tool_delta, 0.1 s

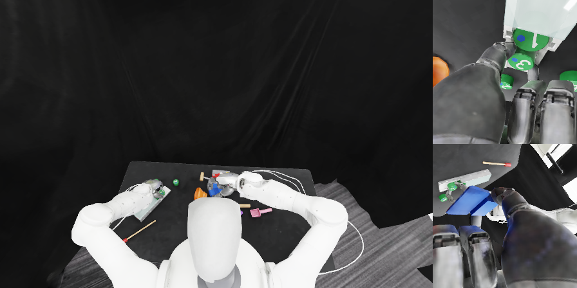R -19 980 503, -65 70 -29, 41 0 -91, 28, tips -34 -76 201, -33 -112 199, -19 -75 100, -1 -79 94, 18 -86 82. L -324 1183 608, 17 98 5, -31 0 95, 31, tips -45 75 198, -44 117 198, -27 76 99, -7 78 93, 13 87 85. Camera 1209, 0 77 64, 100 0 0

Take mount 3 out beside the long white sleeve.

R500500500500500500487i500499500 L500500500500500500489t500499500i500500500
